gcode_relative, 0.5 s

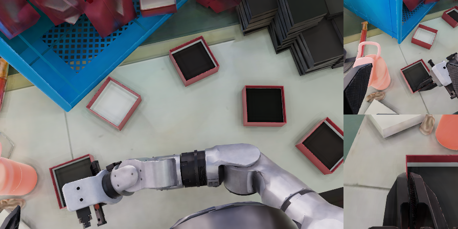R 153 226 42, -10 84 -54, 99 12 0, 2. L 163 281 265, 76 -30 -58, -35 -94 1, 82. Camera 111 34 714, 26 -6 -96, -23 -97 0

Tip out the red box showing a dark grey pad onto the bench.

T1 G91 G1 X-0.3 Y0.0 Z-1.0 A0.0 B0.0 C0.0 S0.0
